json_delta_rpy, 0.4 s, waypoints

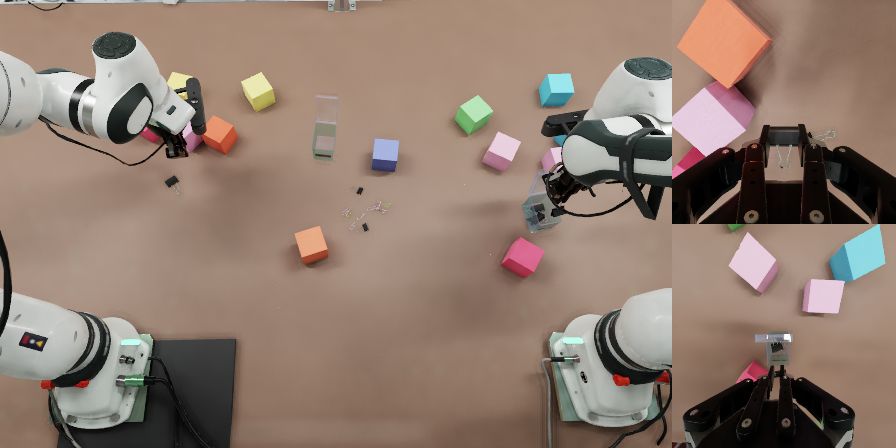R 303 -459 129, -17 -3 -99, 18 -98 0, 13. L 456 392 91, 2 1 -100, -98 -20 -2, 29. Camera -95 17 1036, 35 1 -94, 0 -100 -1

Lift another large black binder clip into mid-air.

{"right": {"position": {"x": 1.7, "y": 2.5, "z": -1.0}, "rotation": {"roll": 0.1, "pitch": 0.3, "yaw": 0.1}, "grip": 0.00}, "left": {"position": {"x": -13.1, "y": -0.8, "z": 1.9}, "rotation": {"roll": -0.5, "pitch": 1.3, "yaw": 0.2}, "grip": 0.00}}
